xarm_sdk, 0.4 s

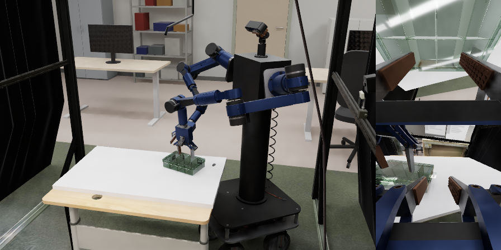R 397 -133 81, 72 60 -34, 66 -74 9, 40. L 381 10 57, -12 -9 -99, 60 -80 0, 75. Camera 980 1676 882, -32 -88 -34, -94 34 0
right.set_servo_cartesian([397.2, -133.0, 80.5, 165.4, -69.2, 55.5])
right.set_gripper_position(453)
left.set_servo_cartesian([381.3, 10.1, 57.0, 179.9, 8.4, 36.8])
left.set_gripper_position(848)

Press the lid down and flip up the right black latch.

right.set_servo_cartesian([397.2, -133.0, 80.5, 165.4, -69.2, 55.6])
right.set_gripper_position(478)
left.set_servo_cartesian([379.9, 11.4, 53.5, 179.9, 8.2, 37.0])
left.set_gripper_position(850)
